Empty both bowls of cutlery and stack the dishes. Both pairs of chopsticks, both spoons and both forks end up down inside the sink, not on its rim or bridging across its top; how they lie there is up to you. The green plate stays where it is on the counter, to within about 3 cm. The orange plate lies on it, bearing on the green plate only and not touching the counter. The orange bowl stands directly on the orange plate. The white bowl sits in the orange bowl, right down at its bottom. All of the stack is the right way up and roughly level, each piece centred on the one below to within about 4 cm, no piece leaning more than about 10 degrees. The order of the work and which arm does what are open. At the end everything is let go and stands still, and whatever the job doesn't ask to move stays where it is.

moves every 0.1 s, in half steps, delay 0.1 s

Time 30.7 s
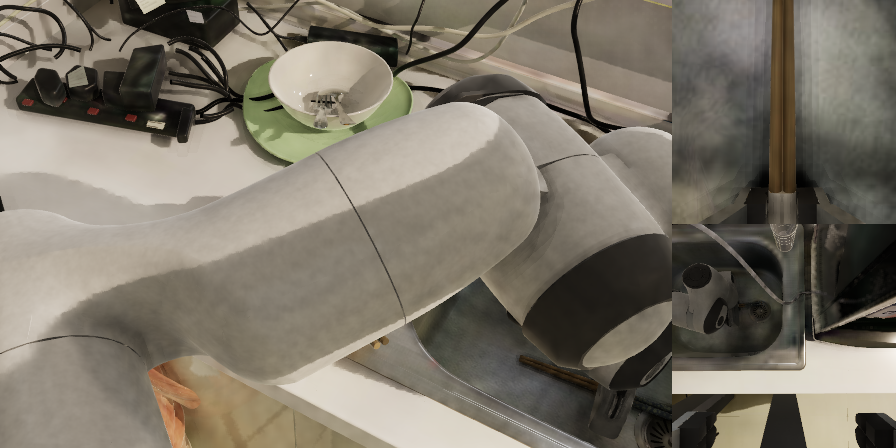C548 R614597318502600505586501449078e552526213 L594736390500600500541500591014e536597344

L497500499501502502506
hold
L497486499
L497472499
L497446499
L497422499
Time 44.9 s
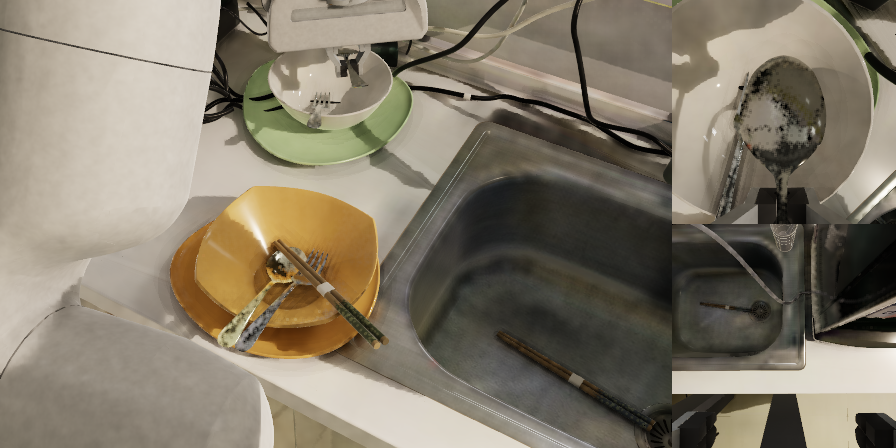C548 R614597318502600505586501449078e552526213 L506654462505598480599498515005e482548370

L482458485497502505500
L482484485497502505500
L482490485498502507500
L483488487498502507500
L484484490500502506500
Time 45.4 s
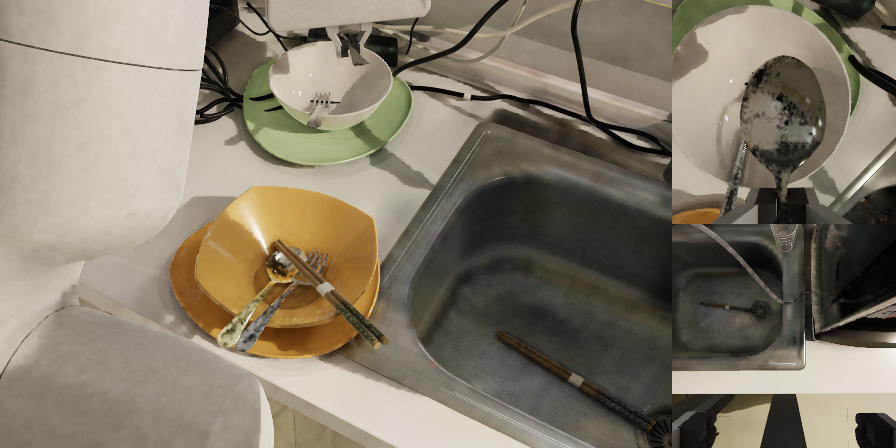C548 R614597318502600505586501449078e552526213 L506651461505598480599498515005e481545367

L487482492500502506500
L489484493
L496486493
L498492494
L501500496
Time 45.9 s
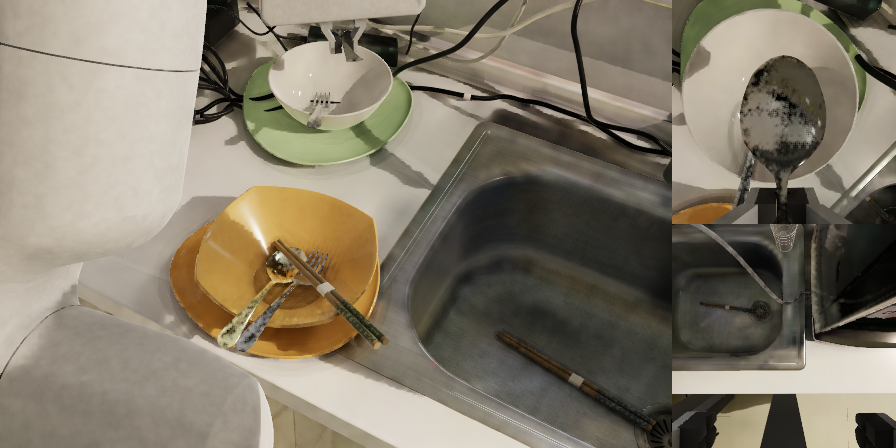C548 R614597318502600505586501449078e552526213 L504648460503598480599500514005e480544366

L501504497
L501506502
L499504504
L499502504
L499502504
L502502506
L502502506
L502502506
L502502506
L519504481504502499500
L535506459506502500500
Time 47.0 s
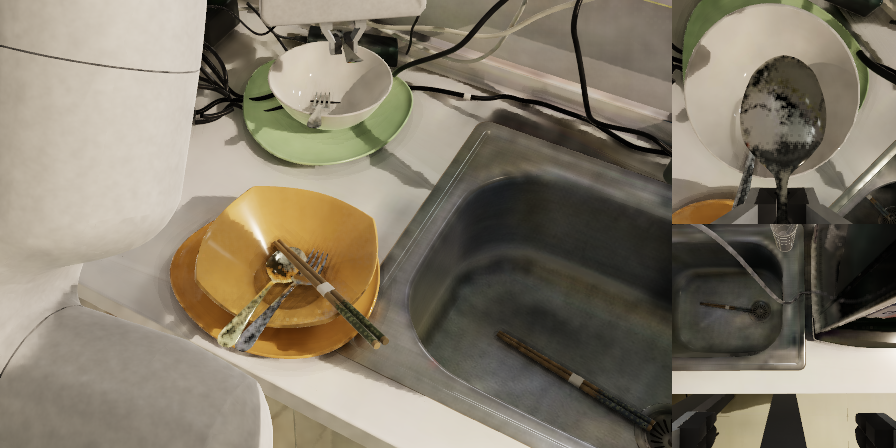C548 R614597317502600505586501449078e552526213 L505649459502598480599501514005e482542364

L550508434511502501500
L559504414511502501500
L559498403513504500500
L554494401513504500500
L550494400513502500500
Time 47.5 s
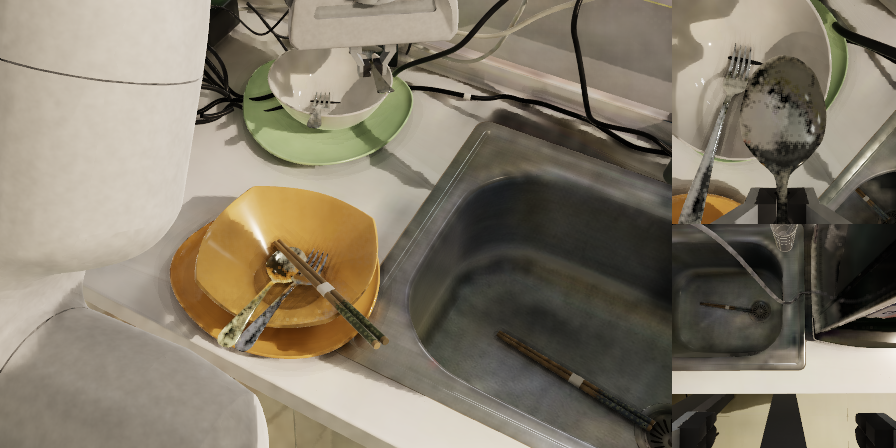C548 R614597317502600505586501449078e552526213 L517652448501599487599501512005e484538358

L548498401513502500500
L547504403513502500500
L547508403513502500500
L547512405513502500500
L546514408511502501500
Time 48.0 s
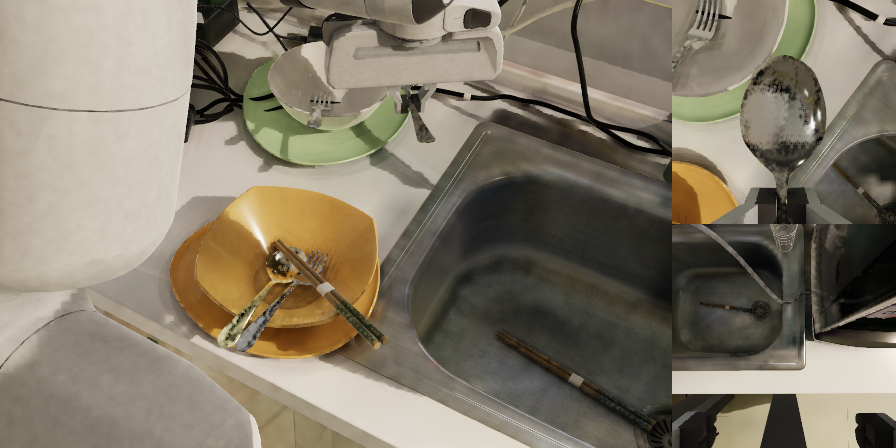C548 R614597317502600505586501449078e552526213 L527654432500600495599501510005e487532350

L547518409511502501500
L546520414511502501500
L545524416513502500500
L543528419512502498500
L543530419510502499500
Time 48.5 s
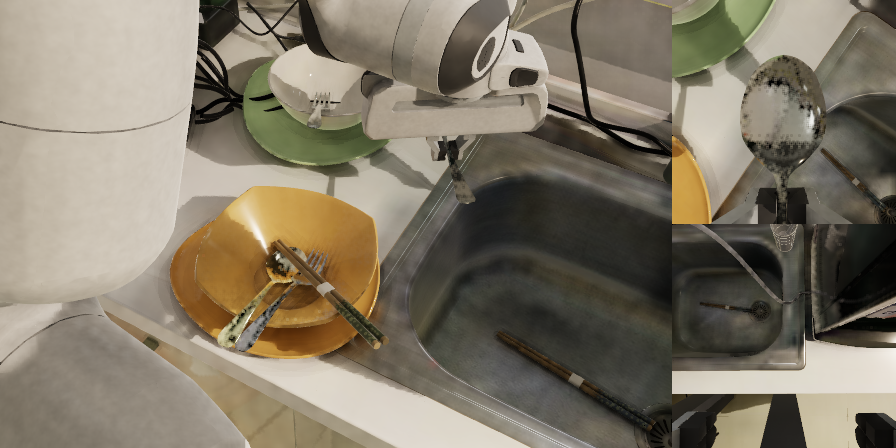C548 R614597317502600505586501449078e552526213 L536660420499600502600501509005e490531346

L541532420510502499500
L542534421511502501500
L543538425511502501500
L543544430511502501500
L541552437513502500500
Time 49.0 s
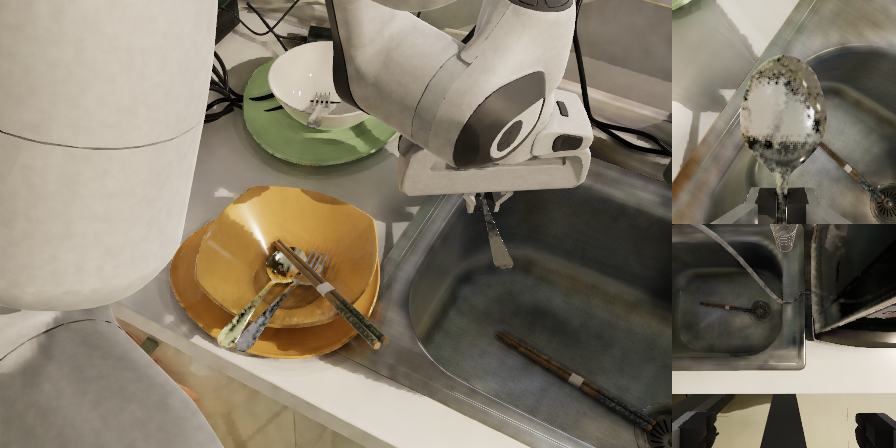C548 R614597317502600505586501449078e552526213 L547667404499600509600500507005e497532341

L539562444513500502500
L538570448513500502500
L538578454509500501500
L536586461507500502500
L531592471
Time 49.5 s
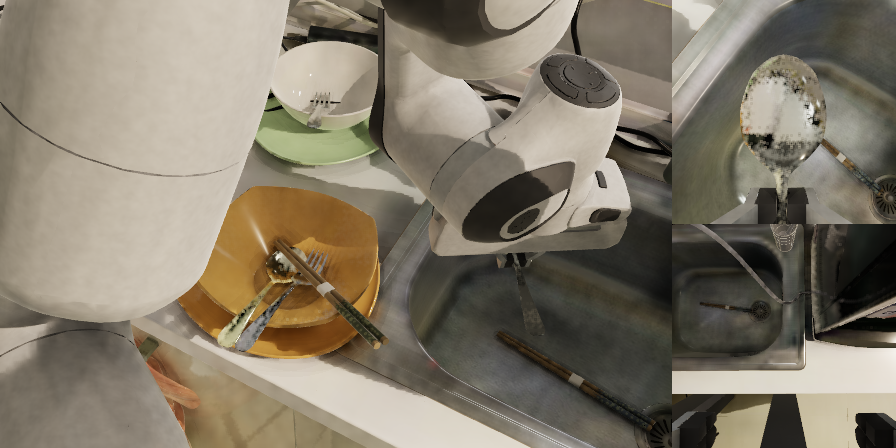C548 R614597317502600505586501449078e552526213 L554677393499599515600500506005e506537339

L531596484
L530602497
L531606505
L533608510
L535610510
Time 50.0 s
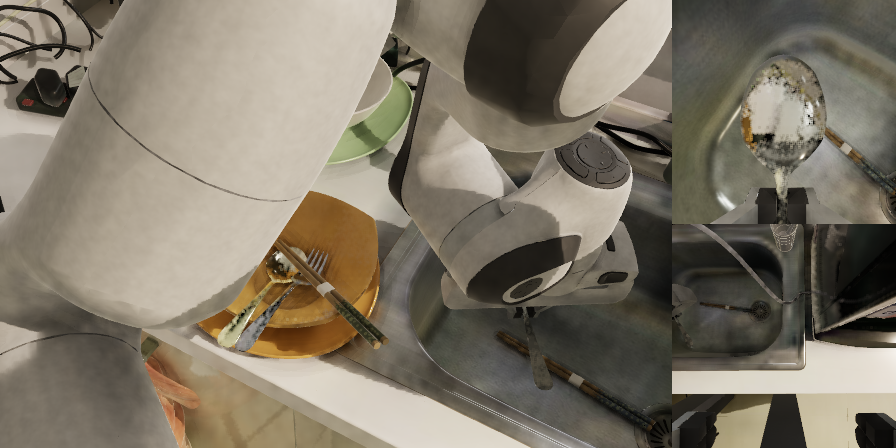C548 R614597317502600505586501449078e552526213 L557694389498599516600501505005e518550341

L544610511
L552608511
L563604513
L570600515
L575594518
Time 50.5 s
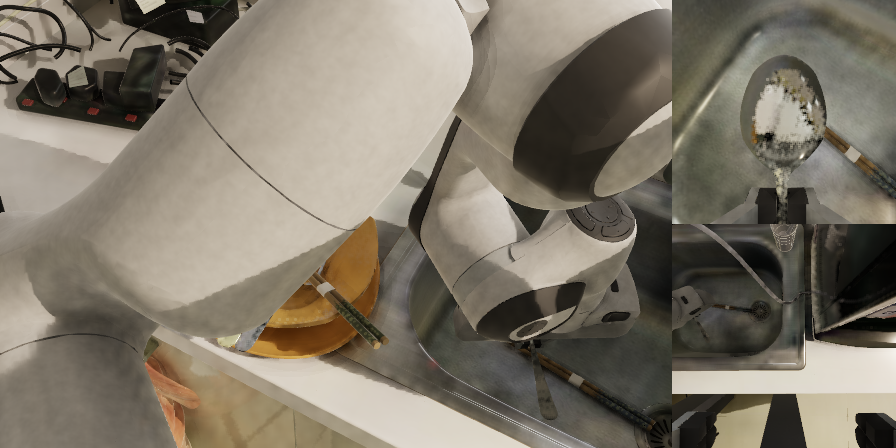C548 R614597317502600505586501449078e552526213 L565710390498599516600501504005e527564344

L573588519
L557570515
L549562514
L540556512
L535550512
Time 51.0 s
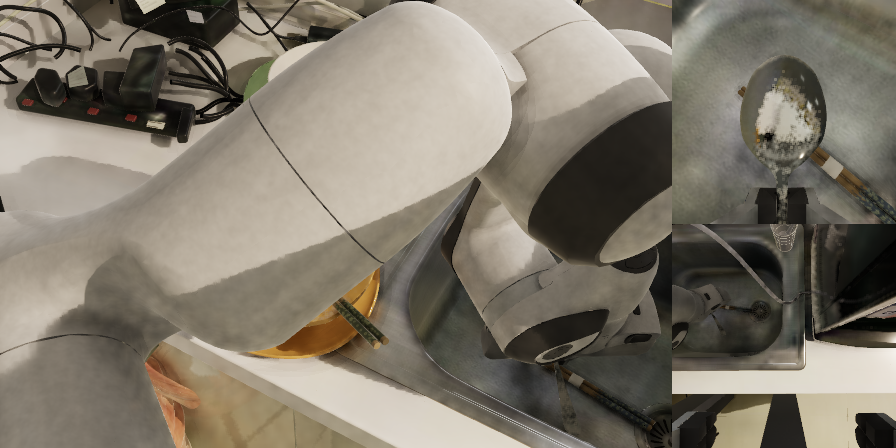C548 R614597317502600505586501449078e552526213 L574721392499599517600501504005e531576345

L530544509497494499500
L523540507497494499500
L518538505497494499500
L514536504496494499500
L511536503496494499500
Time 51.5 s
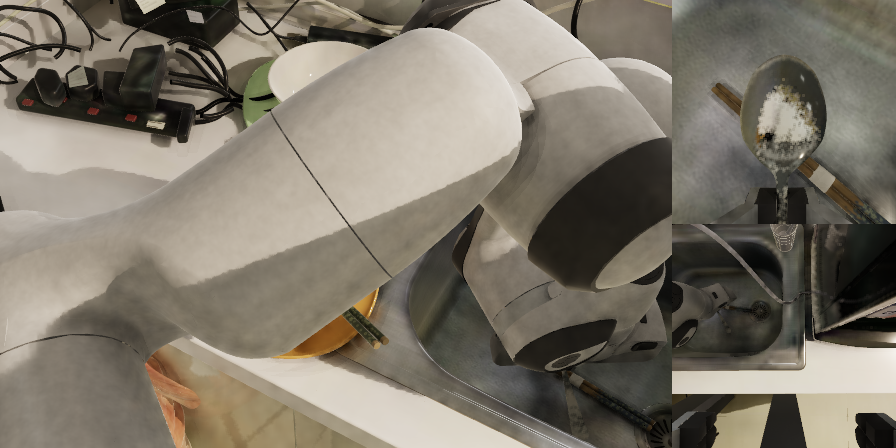C548 R614597317502600505586501449078e552526213 L576725393499598517600500504005e532581346

L511534503496494499500
L509528503497494499500
L508526504497494499500
L508524504497494499500
L508520504497494499500
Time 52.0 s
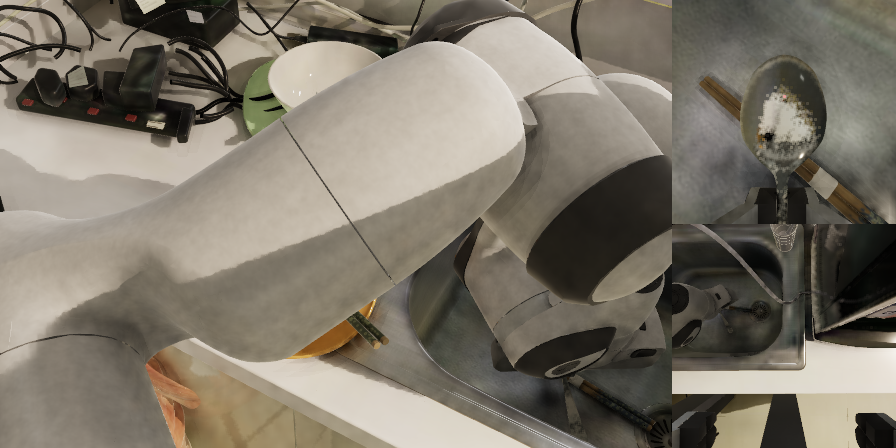C548 R614597317502600505586501449078e552526213 L577728393499599517600501503005e533584346

L508516504497494499500
L508514504497494499527
L506514504497494499527
L505512503498494501519
L503510501
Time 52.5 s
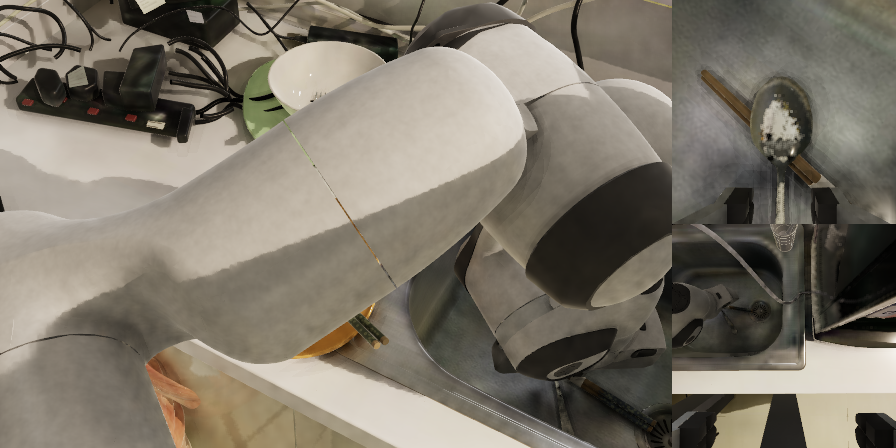C548 R614597317502600505586501449078e552526213 L578729393499599517600500506033e533586346

L502506499
hold
hold
hold
hold
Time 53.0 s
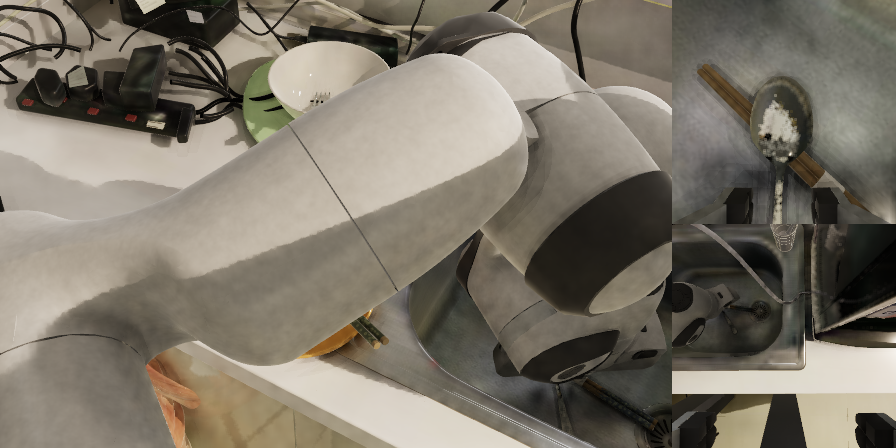C548 R614597317502600505586501449078e552526213 L578731393498599516600501506033e533585346

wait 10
L471458495
L443418491
L418380486
L400352482
L416380481
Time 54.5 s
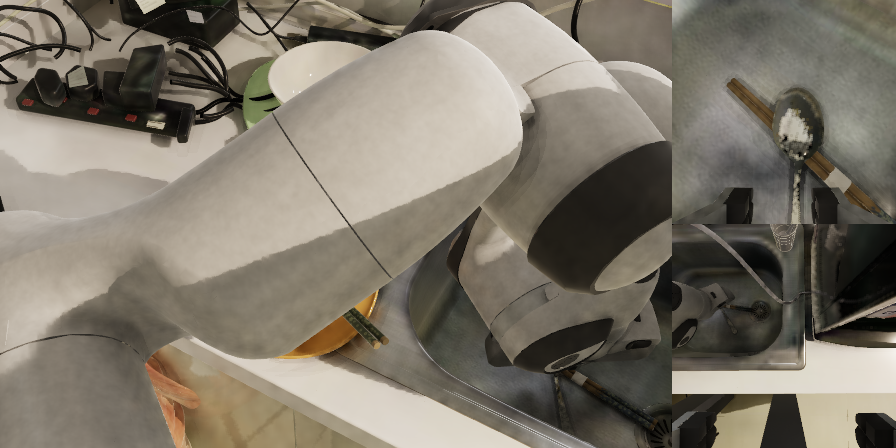C548 R614597317502600505586501449078e552526213 L570718394498599517600501506033e530574345

L421374477
L426370478
L432354486
L437336493
L432332509
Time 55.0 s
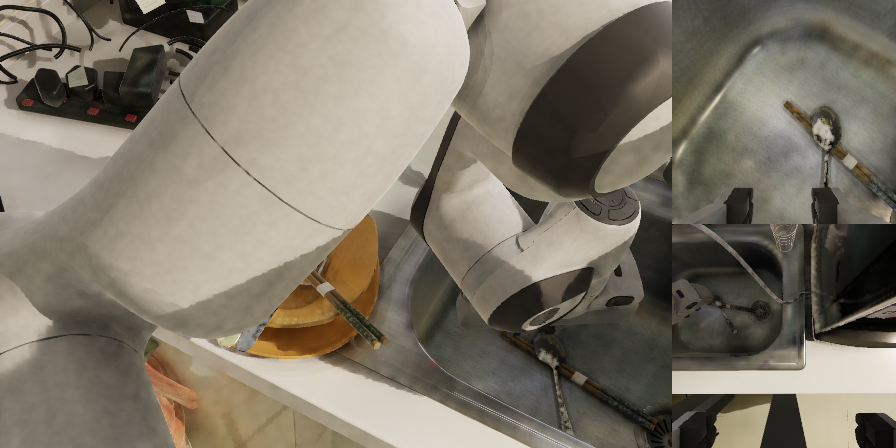C548 R614597317502600505586501449078e552526213 L561698393498599517600501507033e521554342

L426334524
L422366533493504498500
L422396540489504499500
L424426545485504499500
L430444550485504499500
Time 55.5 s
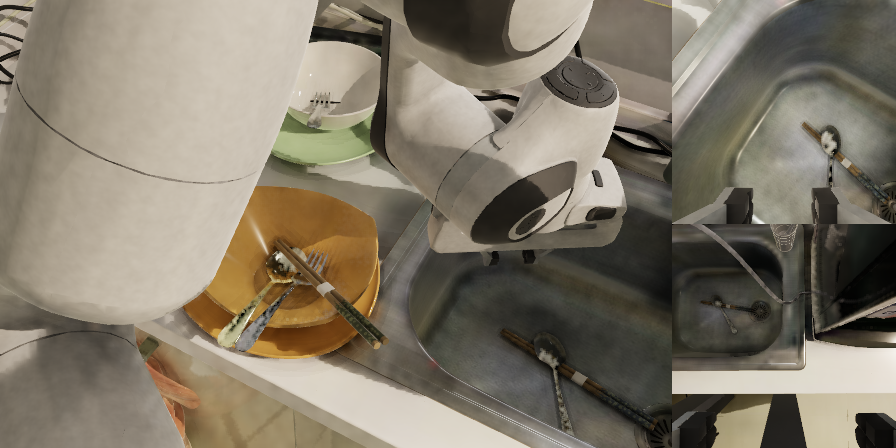C548 R614597317502600505586501449078e552526213 L549673400498599512600501506033e504536340

L435456552485504499500
L438462556487504498500
L443464558487502498495
L445464566487502498495
L447464570487502498500
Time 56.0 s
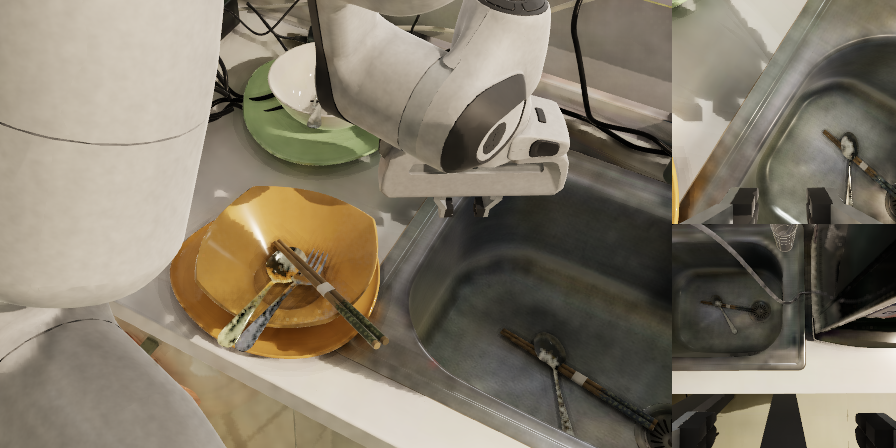C548 R614597317502600505586501449078e552526213 L536666411498600503600502504025e493532345

L447464571489502497500
L445464572489502497500
L445466572489502497500
L445466572487502498500
L446466574487502498500
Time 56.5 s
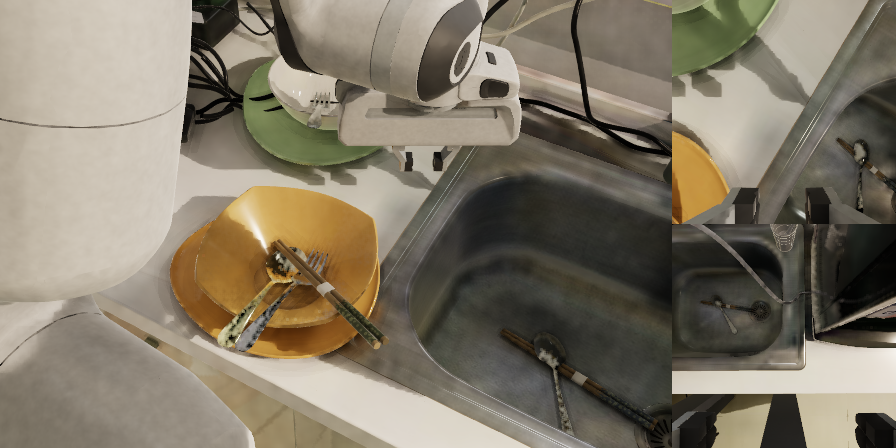C548 R614597317502600505586501449078e552526213 L524659424499600493600501501025e486531348

L445468577487502500496
L445470578489502499500
L444478581487502500500
L441488584487500500505
L438504589485500500500
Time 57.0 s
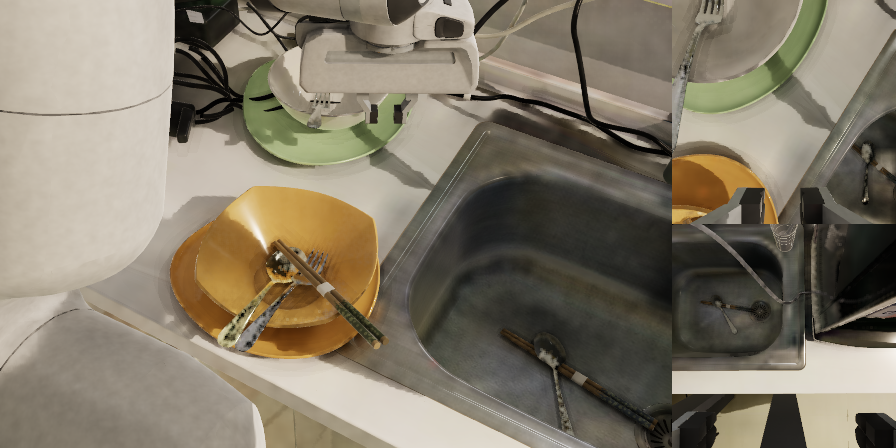C548 R614597317502600505586501449078e552526213 L514652435500599485600500499020e482532352

L437514592485500500500
L441528590490500501500
L447536582
L456538573
L470532552
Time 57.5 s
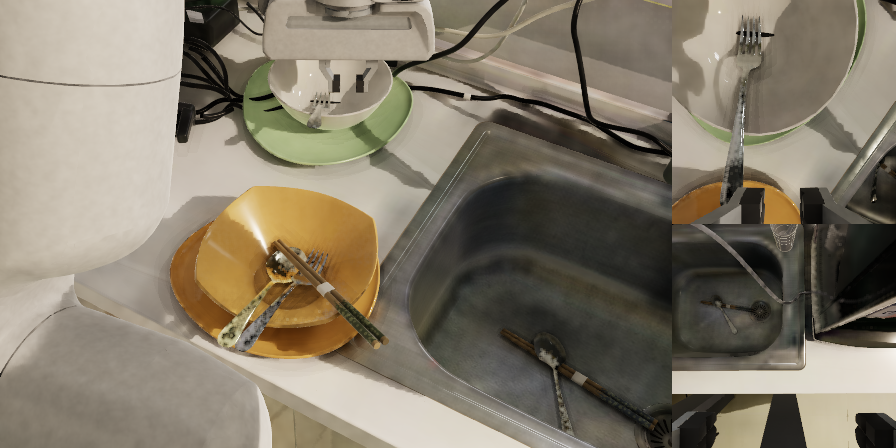C548 R614597317502600505586501449078e552526213 L504653447500598479600499498020e480537359

L476528543
L479526538
L476524537
L476524535
L475524533
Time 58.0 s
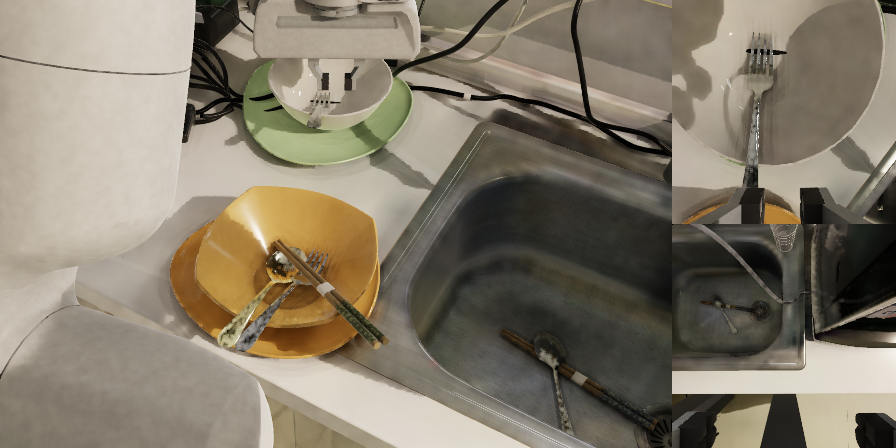C548 R614597317502600505586501449078e552526213 L501656452500598479600500498020e480541364

L476524531
L478524530
L478524530
L481520527
L483518524
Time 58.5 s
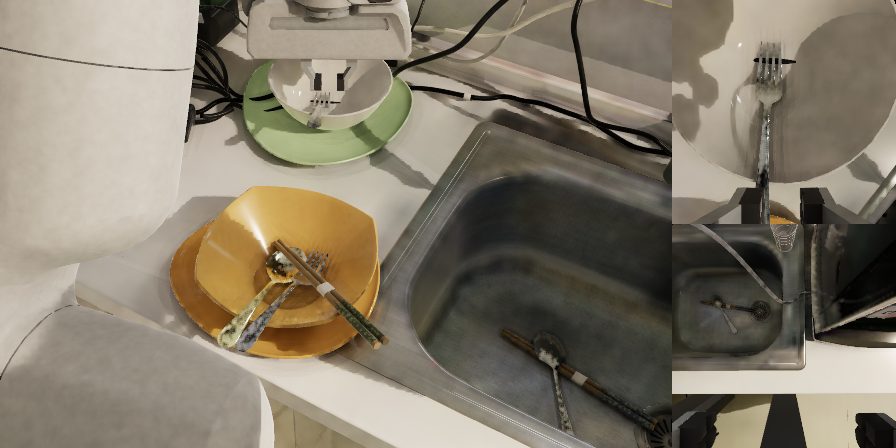C548 R614597317502600505586501449078e552526213 L499658454500598479600499498020e479543366

L485514519
L487512517
L488512516
L488512516
L490510514
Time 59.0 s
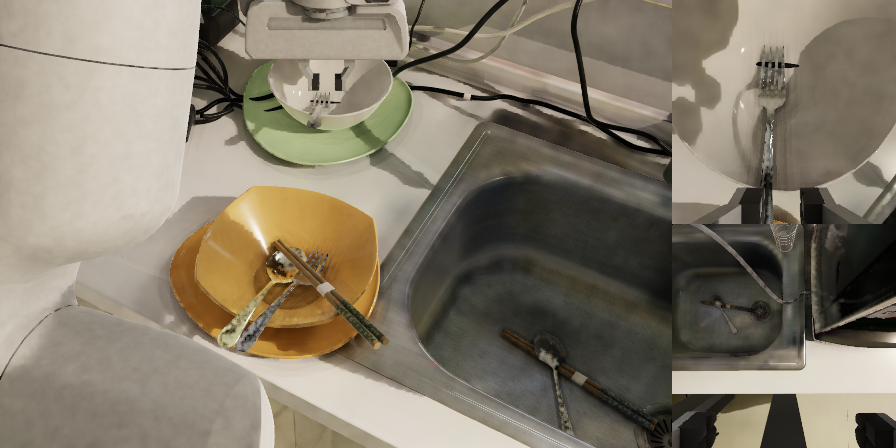C548 R614597317502600505586501449078e552526213 L498659455500598479600500499020e479544367

L493508511
L496506506
hold
hold
L501496497
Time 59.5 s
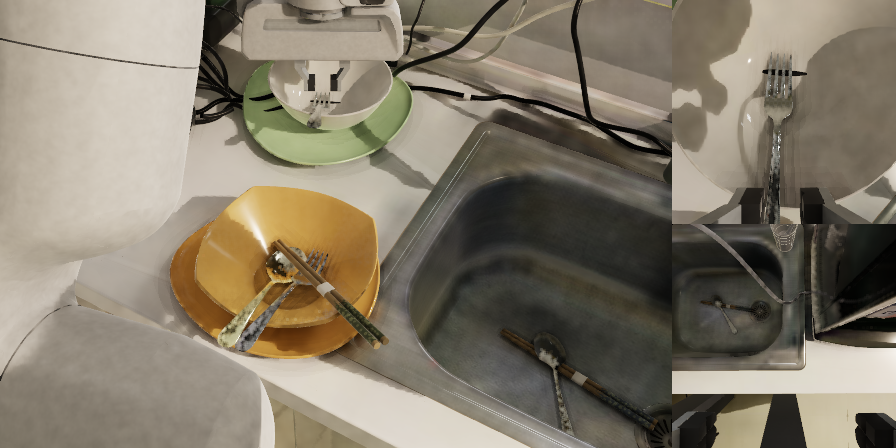C548 R614597317502600505586501449078e552526213 L498661457500598479600500499020e480546369

L501496497
L501496497
L501496497
L499496498
L499496498
L499496498
L501496497
L495516518500504500500
L489538539500510500500
L489558537500510500500
L489576531501508502500
L492574520
L494564514
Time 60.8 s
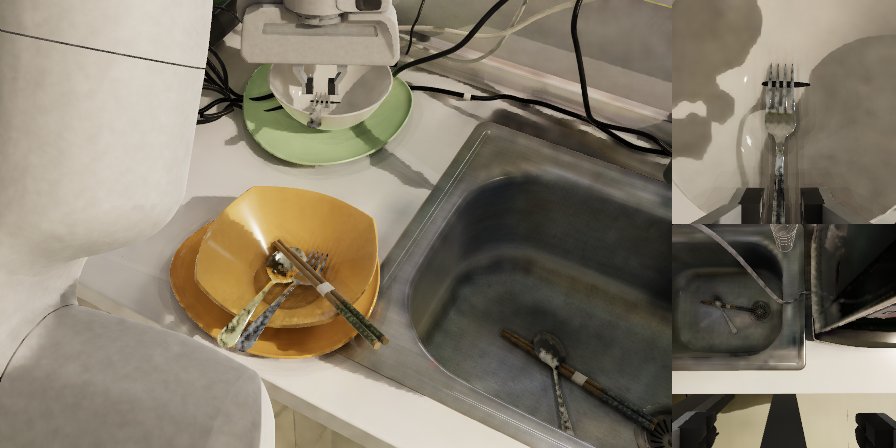C548 R614597317502600505586501449078e552526213 L497668459499598478600500496020e480550372

L497548511
L497536509
L499524509
L499518509
L499514511504502499495
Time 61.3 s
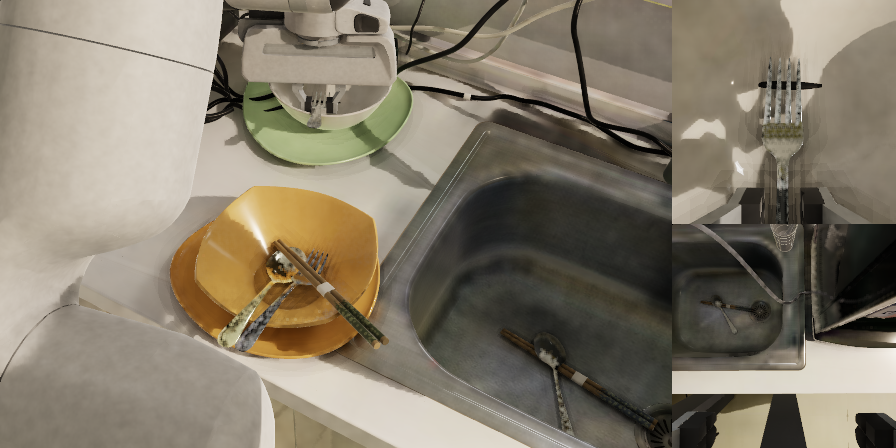C548 R614597317502600505586501449078e552526213 L496672459498598478600501496020e481553374

L499514511504502499495
L499512509502502499493
L500512506500502500495
L499508504500500500495
L499504503500500500495
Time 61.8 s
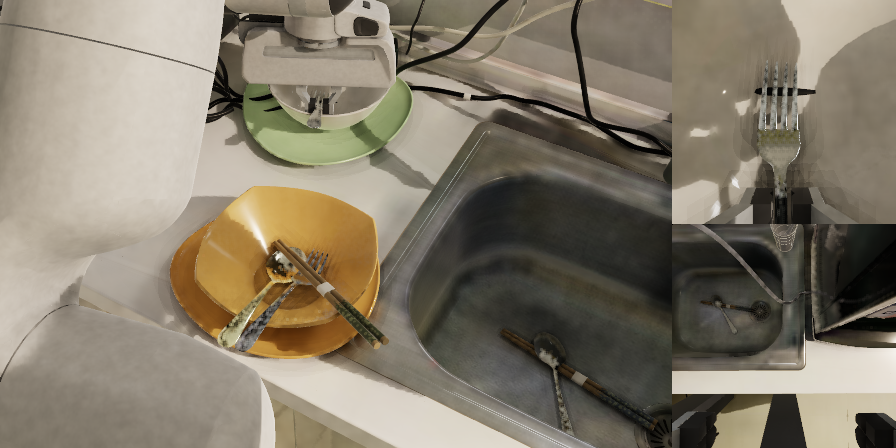C548 R614597317502600505586501449078e552526213 L496673460499598479600500495009e480554374

L498504501500500500495
L497504499500500500495
L499504498500500500506
L499506498
L499488498
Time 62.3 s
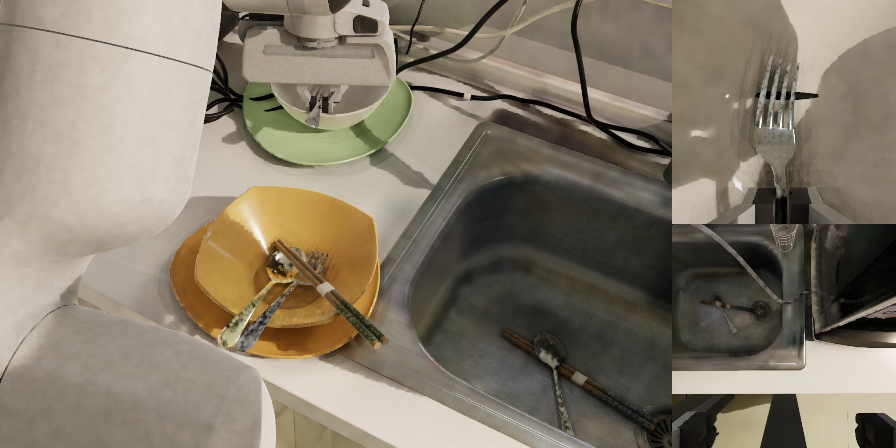C548 R614597317502600505586501449078e552526213 L496673461499598480600500495008e480554375

L499470498
L499452498
L499434496
L498388494
L499348490498500501506
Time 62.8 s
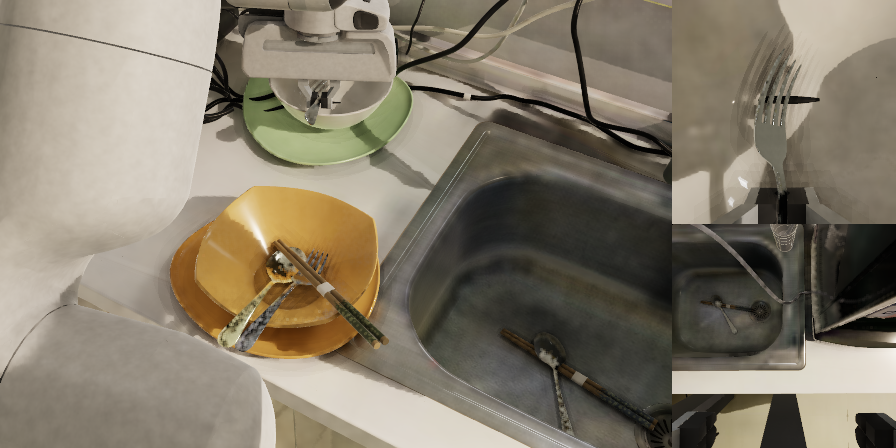C548 R614597317502600505586501449078e552526213 L496670462499598480600500494005e480552373

L498348488
L498364486
L495408483
L494448481
L494474481
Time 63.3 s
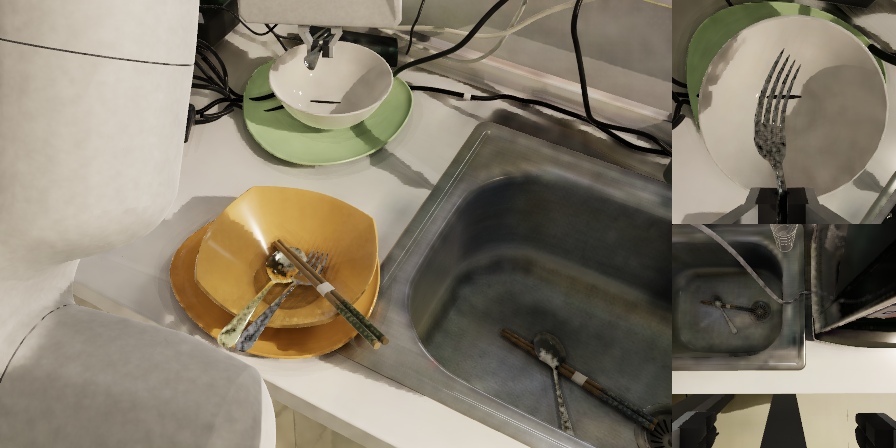C548 R614597317502600505586501449078e552526213 L497651463499598481600499493005e478545368

L495482478
L496482480
L496482482
L497480484
L500482487
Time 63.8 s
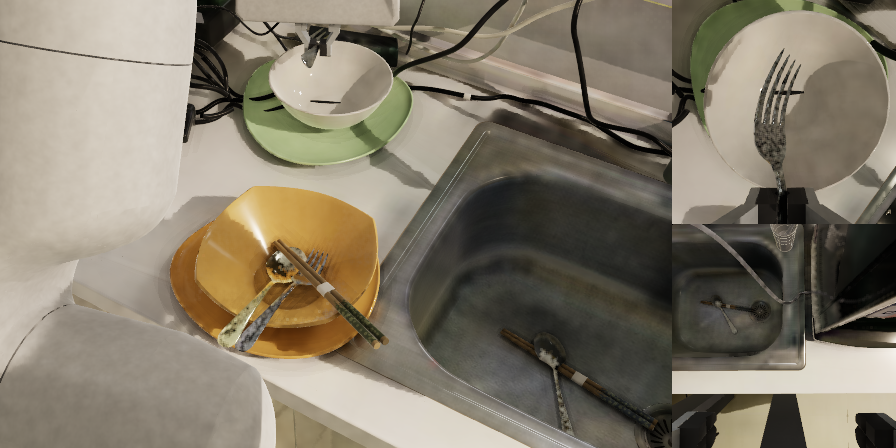C548 R614597317502600505586501449078e552526213 L496650461499598479600500494005e478544367

L503488491
L504494494
L504502499
L503506501
L499506504
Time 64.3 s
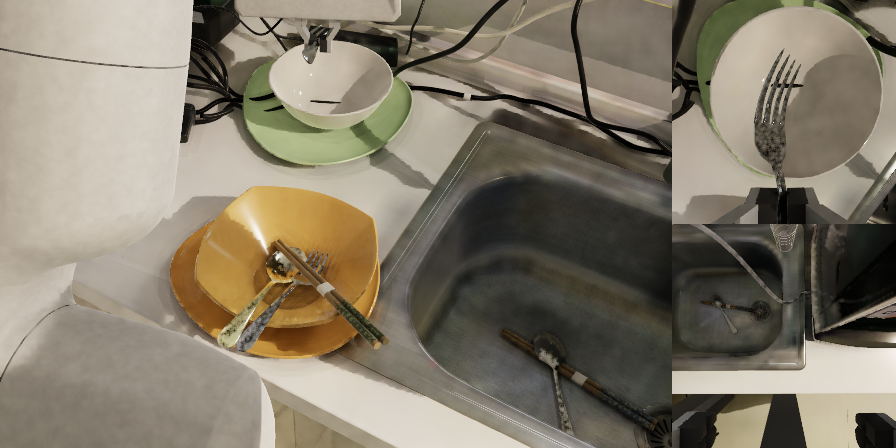C548 R614597317502600505586501449078e552526213 L496648460498598479600501495005e478542365

L499506504
L500504506
L500504506
L502504506
L502504506
L502504506
L520506483504500499500
L538508462506500500500
L556508438508498499500
L566504418508498499500
L567494407510498499500
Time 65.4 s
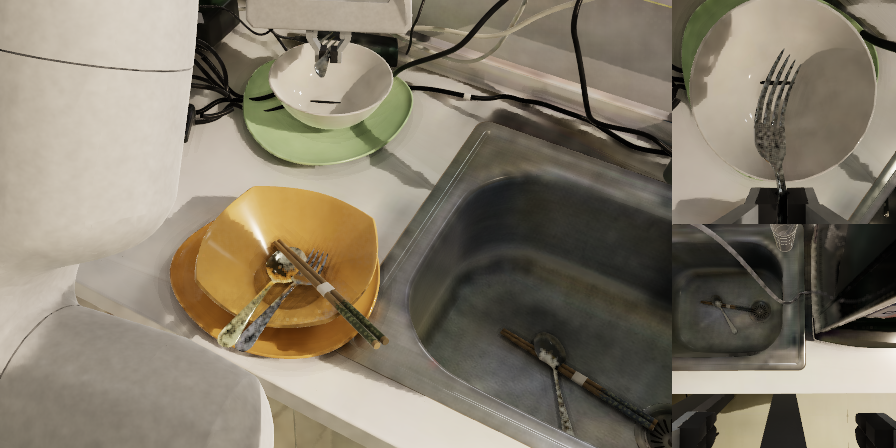C548 R614597317502600505586501449078e552526213 L504652454498599483600501495005e480540362

L564488404510498497500
L557486404510498497500
L554488405510500499500
L554494407510500499500
L554498407510500499500
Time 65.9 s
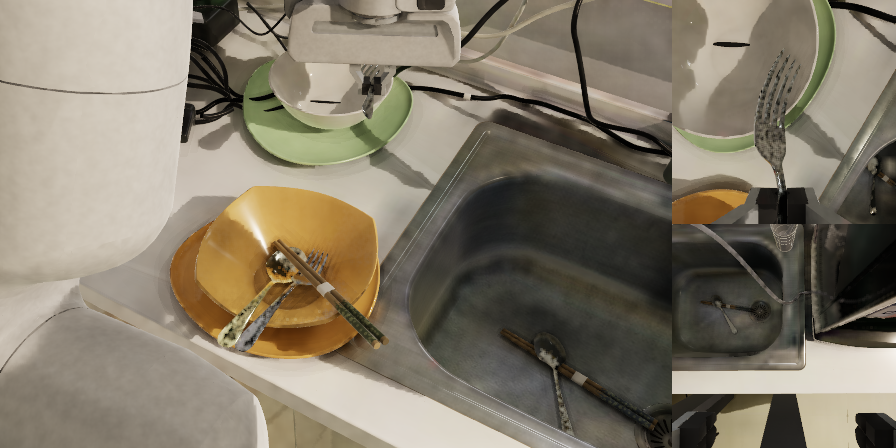C548 R614597317502600505586501449078e552526213 L515653442499599488600500496005e483535355

L553504410510500499500
L552508412511500501500
L550510413511500501500
L550512415511500501500
L551516416511500501500
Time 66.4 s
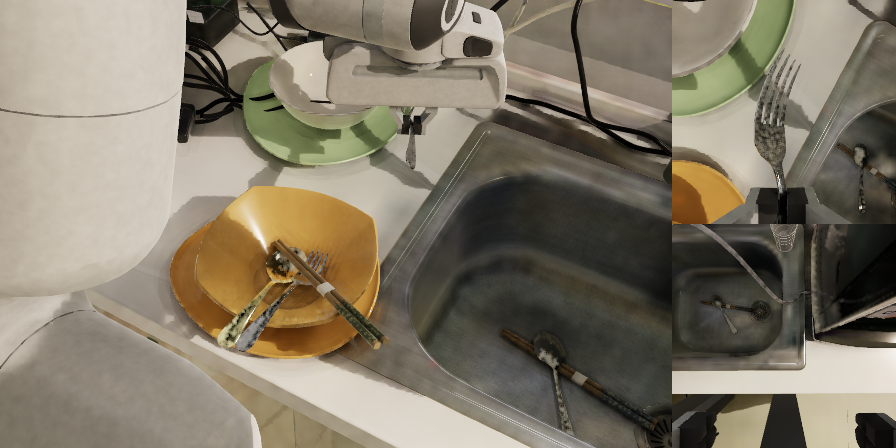C548 R614597317502600505586501449078e552526213 L526657428500600494600500496005e486531349

L551518416511500501500
L550522419510500499500
L550524419510500499500
L550526421510500499500
L551528423511498501500
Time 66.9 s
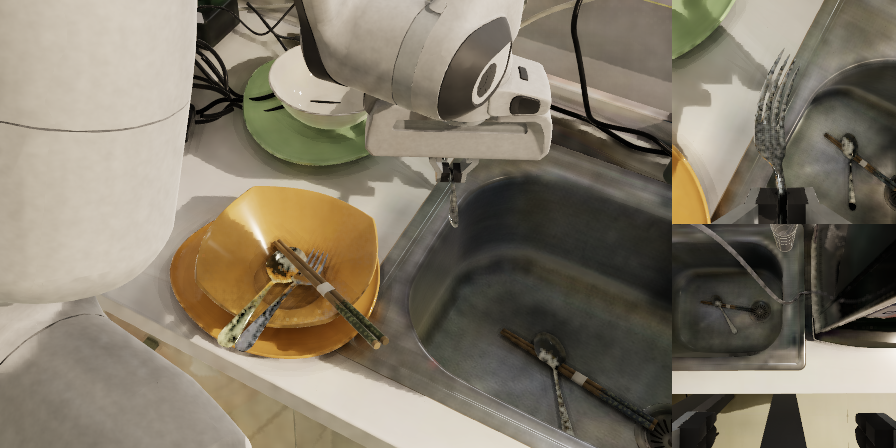C548 R614597317502600505586501449078e552526213 L538664413500600501600500497005e491531345

L551532425511498501500
L551536429511500501500
L549546436511500501500
L546554441511500501500
L544564448509500501500
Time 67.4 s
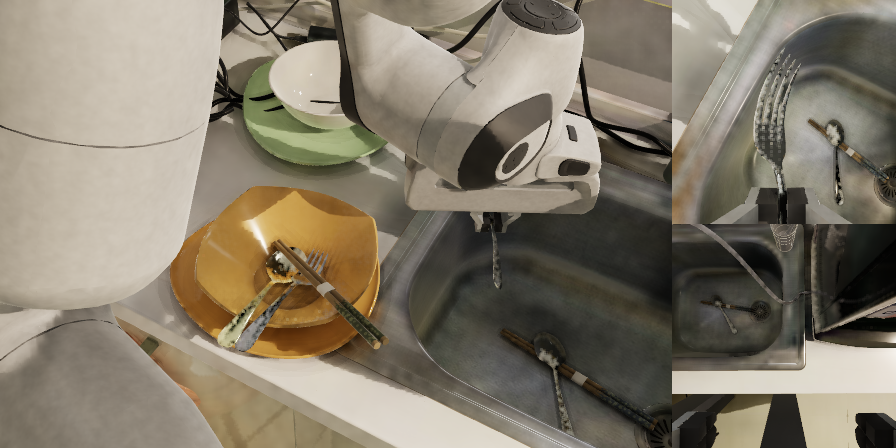C548 R614597317502600505586501449078e552526213 L548669401500600507600500497005e497533342

L543570451509500501500
L540578460506500500500
L538584467
L535592478
L535596491
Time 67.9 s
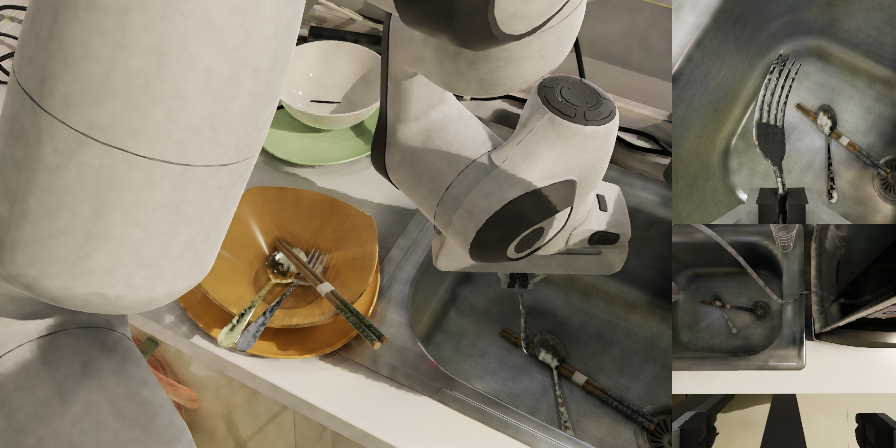C548 R614597317502600505586501449078e552526213 L555682391500600510600500497005e508540343

L534602500
L533604506
L535606510
L536608514
L539606523
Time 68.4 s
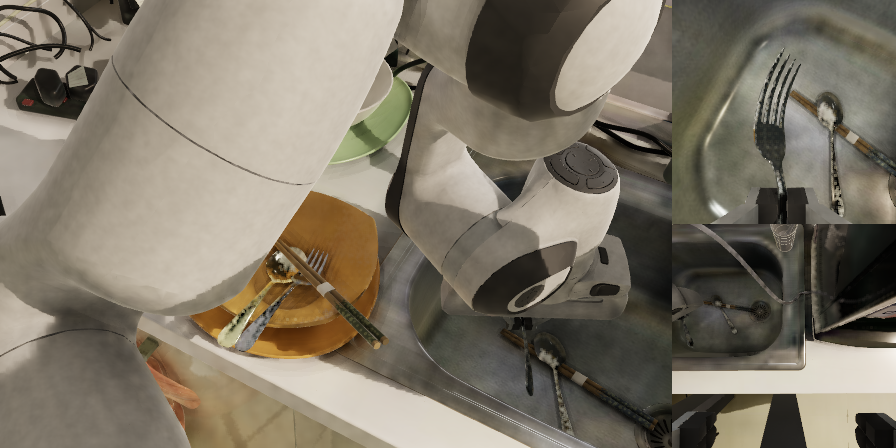C548 R614597317502600505586501449078e552526213 L558699389500599510600501496005e518553347

L541604531
L545600542
L545592549
L538570540
L531562538
